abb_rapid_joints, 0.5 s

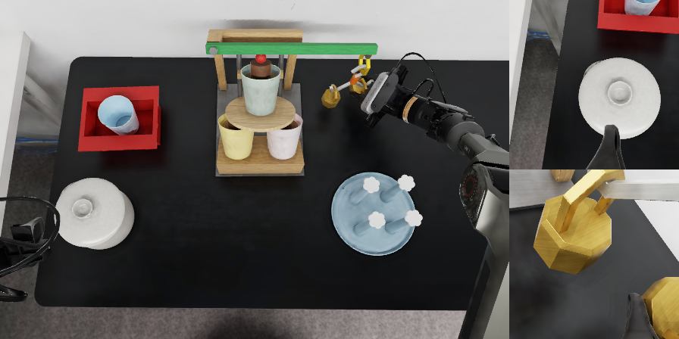R joints -11 151 -97 -83 -43 20, 578 -257 59, 65 55 -53, 76 -51 41, 37. L joints 6 51 -45 -2 55 0, 228 314 327, 55 4 -84, 8 -100 0, 57. Camera 149 -6 859, 28 -1 -96, -2 -100 0
T_ROB_R: MoveAbsJ [-10.7,150.8,-96.6,-83.3,-42.7,20.0], vmax, fine, tool0;
T_ROB_R: g_MoveTo 36.9;
T_ROB_L: MoveAbsJ [5.6,50.9,-45.4,-1.8,54.7,0.4], vmax, fine, tool0;
T_ROB_L: g_MoveTo 57.4;

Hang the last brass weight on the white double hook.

T_ROB_R: MoveAbsJ [-10.9,151.2,-96.8,-83.8,-42.6,20.6], vmax, fine, tool0;
T_ROB_R: g_MoveTo 51.9;
T_ROB_L: g_MoveTo 58.2;
